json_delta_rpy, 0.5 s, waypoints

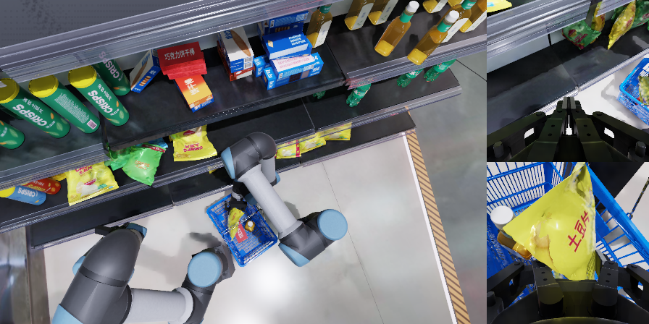R 249 81 224, -49 32 -81, 30 93 19, 49. L 284 569 629, 53 -31 -78, -50 -87 0, 1. Camera 0 104 1894, 31 -10 -95, -31 -95 0

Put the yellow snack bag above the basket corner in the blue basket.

{"right": {"position": {"x": -3.6, "y": -1.1, "z": -23.8}, "rotation": {"roll": 0.0, "pitch": 0.3, "yaw": 0.2}}, "left": {"position": {"x": 0.1, "y": 0.2, "z": 0.0}, "rotation": {"roll": 0.0, "pitch": 0.0, "yaw": 0.1}, "grip": 0.00}}
